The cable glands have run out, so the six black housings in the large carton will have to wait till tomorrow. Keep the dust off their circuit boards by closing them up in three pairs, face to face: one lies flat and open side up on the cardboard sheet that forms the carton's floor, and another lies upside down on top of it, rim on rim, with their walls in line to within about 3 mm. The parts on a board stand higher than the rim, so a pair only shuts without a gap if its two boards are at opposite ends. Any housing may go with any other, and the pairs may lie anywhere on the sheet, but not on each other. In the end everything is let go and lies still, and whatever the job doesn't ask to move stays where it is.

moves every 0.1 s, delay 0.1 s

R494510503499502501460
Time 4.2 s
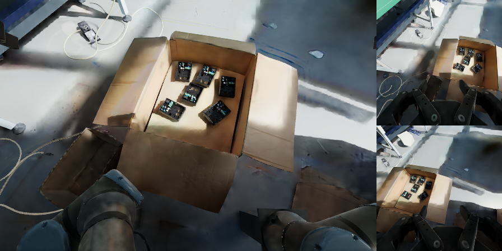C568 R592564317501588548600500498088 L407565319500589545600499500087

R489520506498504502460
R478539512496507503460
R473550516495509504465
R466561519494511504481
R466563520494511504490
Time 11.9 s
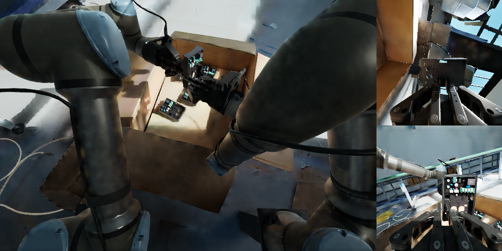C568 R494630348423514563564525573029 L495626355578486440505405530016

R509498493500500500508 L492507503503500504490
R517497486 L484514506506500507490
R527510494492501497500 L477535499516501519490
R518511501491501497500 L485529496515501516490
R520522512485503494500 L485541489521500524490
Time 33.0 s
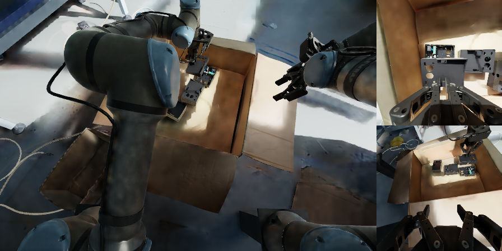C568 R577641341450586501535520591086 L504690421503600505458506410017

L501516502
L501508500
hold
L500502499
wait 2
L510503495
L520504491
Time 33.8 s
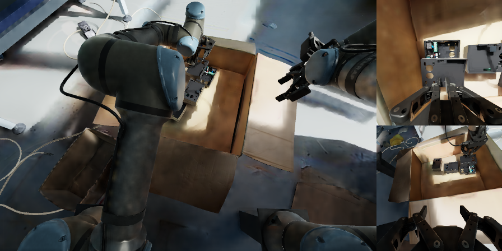C568 R577640341450587501536519591087 L504694421502600506457506410017

L530506486
L532507485500499501490
L526507488
L519507492
L508508497
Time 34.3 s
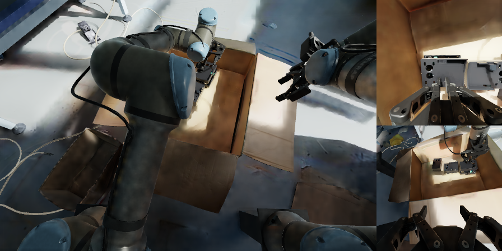C568 R577640341450587501536519591087 L516696415501600506458506410017

L505508499
L501509500
L501508500
L500505500500500500534
L500502500500500500533
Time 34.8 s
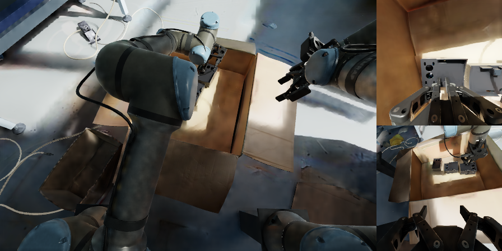C568 R577640341450587501536520591087 L517700415501600506458506410017

L500500501500500500533
L500500501500500500525
L500489498500500500513
L500478496
L500464477499500500500
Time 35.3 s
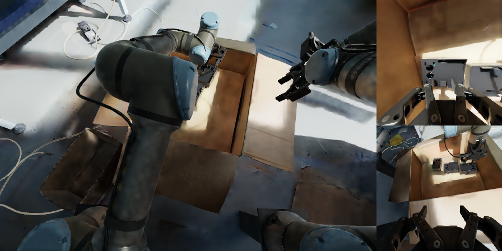C568 R577640341450587501536520591087 L517697415501600506458505410050

L500457461498500500500
L499453443497500501500
L500450442497500501500
L500455445497500500537
L500460452498500500537
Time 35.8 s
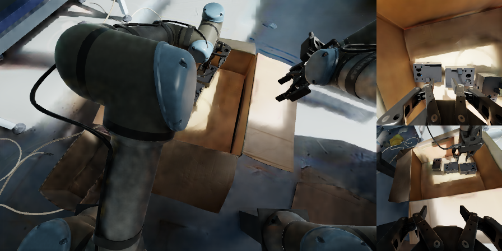C568 R577640341450587501536520591087 L517677393500600501457501410051

L500472466498500500537
L500479476499500500525
L500490490499500500513
L500495495
hold
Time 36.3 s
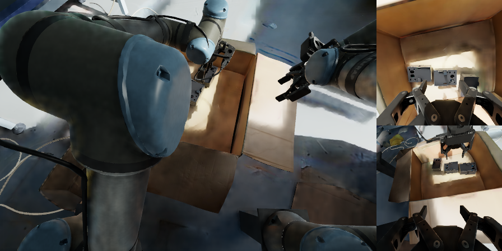C568 R577640341450587501536520591087 L517669383500600500457500410087

hold
hold
hold
hold
hold
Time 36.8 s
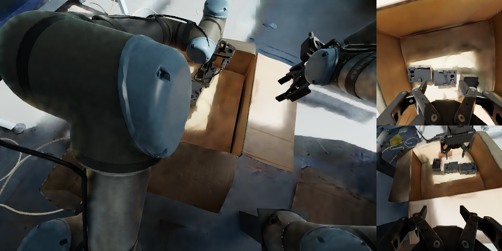C568 R577640341450587501536520591087 L517669383500600499457499410087

hold
hold
hold
hold
hold
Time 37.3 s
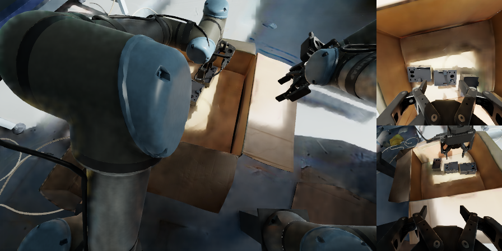C568 R577640341450587501536520591087 L517669383500600499457499410087

hold
hold
hold
hold
hold
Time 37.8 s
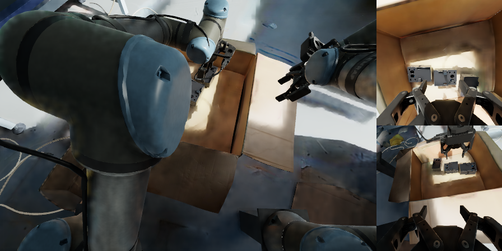C568 R577640341450587501536520591087 L517669383500600499457499410087

done
